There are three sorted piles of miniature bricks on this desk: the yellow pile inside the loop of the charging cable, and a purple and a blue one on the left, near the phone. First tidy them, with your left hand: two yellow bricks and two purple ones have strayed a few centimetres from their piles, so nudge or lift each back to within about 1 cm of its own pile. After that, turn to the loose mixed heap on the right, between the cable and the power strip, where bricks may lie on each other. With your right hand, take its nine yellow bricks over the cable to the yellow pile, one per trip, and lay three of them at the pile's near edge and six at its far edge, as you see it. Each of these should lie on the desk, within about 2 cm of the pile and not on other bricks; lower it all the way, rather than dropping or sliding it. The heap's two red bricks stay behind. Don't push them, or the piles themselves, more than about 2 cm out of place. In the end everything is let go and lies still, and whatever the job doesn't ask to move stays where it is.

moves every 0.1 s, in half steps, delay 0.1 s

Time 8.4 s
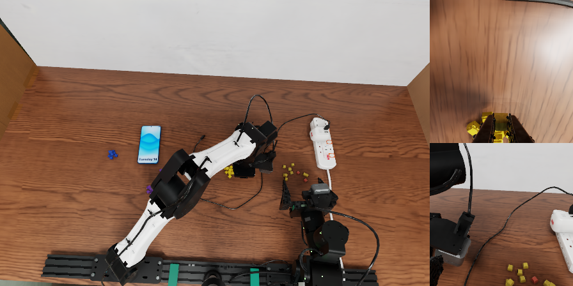C563 R568680311494511599600496506095 L529719328499600501495501400007

L498496506
L500496502
L502496502
L502496502
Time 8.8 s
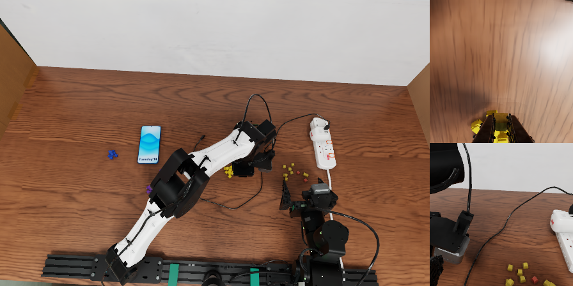C563 R568680311494511599600496506095 L528719329499600501495501400007

L502496502
L502496502
hold
L502496502
hold
L502496502
hold
L500510502500502502500
L500522504
L500528504
L498534502498502504500
L494534498496500506500
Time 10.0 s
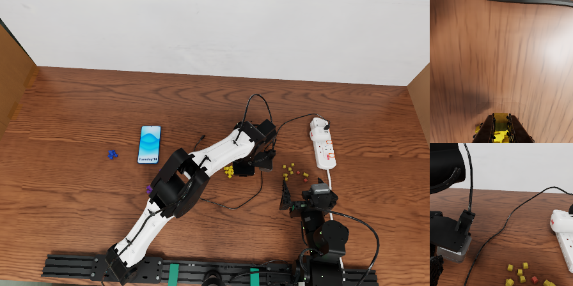C563 R568680311494511599600496506095 L529720330501600502494502400007

L492534496496500508500
L494526498496500506500
L496518498
L496514500
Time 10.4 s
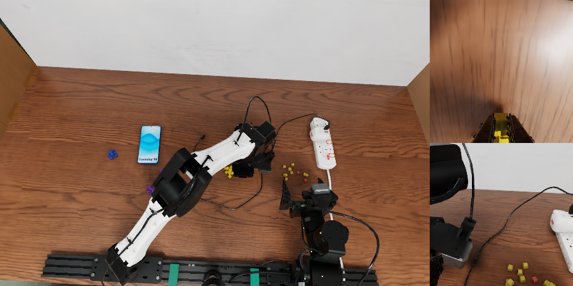C563 R568680311494511599600496506095 L528723329499600500494500400007

L498512502
L498510502
L498510500
L500508502
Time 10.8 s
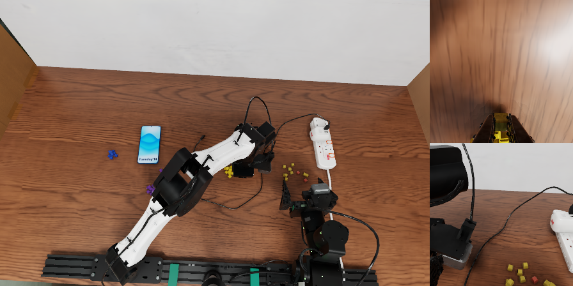C563 R568680311494511599600496506095 L528723329498600500494500400007

L500504502
hold
hold
hold
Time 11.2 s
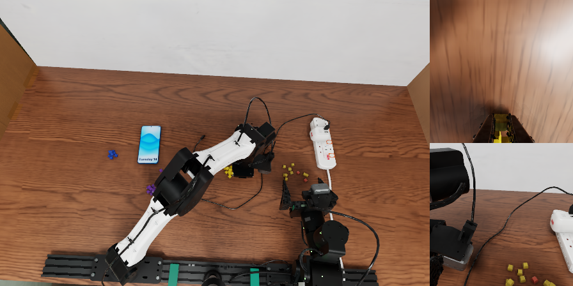C563 R568680311494511599600496506095 L528724330498600500494500400007

L500500500500500500511
L500500500500500500511
L500500500500500500507
hold
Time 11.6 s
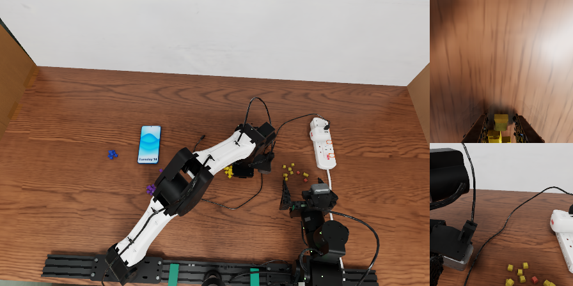C563 R568680311494511599600496506095 L528724330498600500494500400017

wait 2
L506470504506500494500
L510440506510500490500
L504428502510500492500
L502416500510500490500
L476420505510514490500
L450434510510526492500
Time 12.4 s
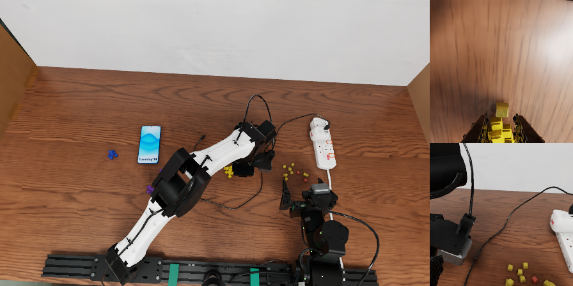C563 R568680311494511599600496506095 L528718330500600503493503400017

L406454512508544498500
L381468515506558500500
L376476512506564502500
L386476509506566500500
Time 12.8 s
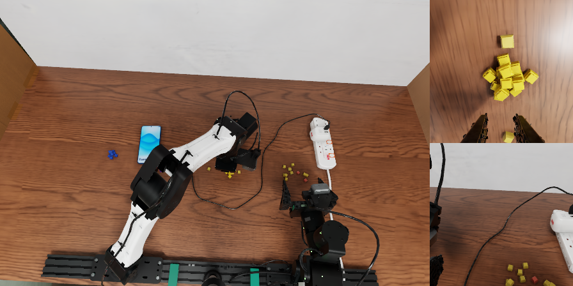C563 R568680311494511599600496506095 L510715333500600504473504404017

L426482499506554500500
L460490494504540498500
L485508489500526500500
L491524482494514502500
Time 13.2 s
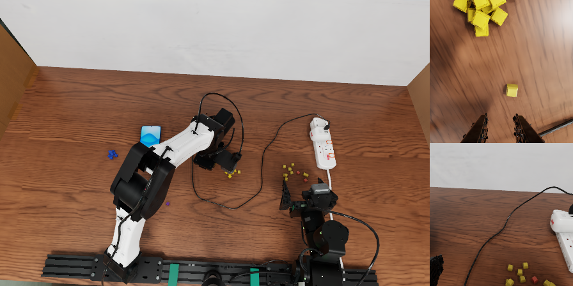C563 R568680311494511599600496506095 L500716334500600504453504412017

L493520486494508502500
L493522484494504502500
L493518486494502502500
L493514486
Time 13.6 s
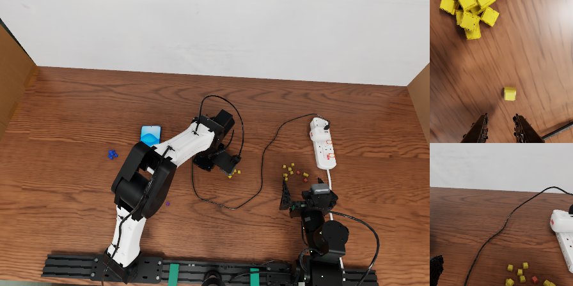C563 R568680311494511599600496506095 L500718334500600504451503413017

L493512486
L493510486
L493510486
L493510486
L495508488
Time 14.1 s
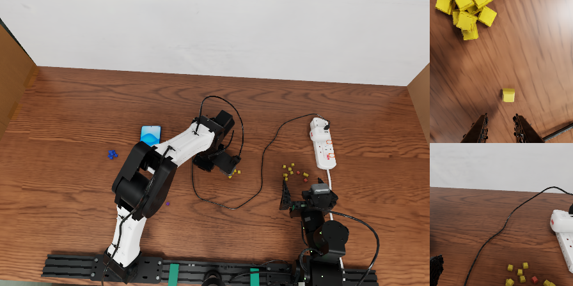C563 R568680311494511599600496506095 L500718333499600503451502413017

L498504492
L500502496
hold
hold
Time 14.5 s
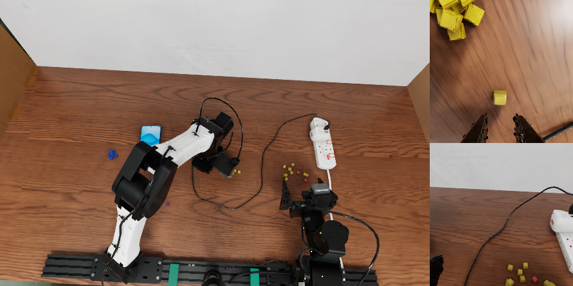C563 R568680311494511599600496506095 L499719333498600502450501413017

hold
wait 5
L502506502500498498500
L504516504498496498500
L502520502
